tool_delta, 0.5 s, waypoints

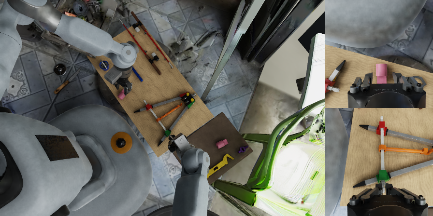R 43 1228 126, -28 88 39, 81 0 58, 7. L -190 1213 342, -16 97 -20, -78 0 62, 46. Camera 1424, 0 98 21, 100 0 0

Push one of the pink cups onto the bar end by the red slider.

R500500500500500500493 L502499537500500500501
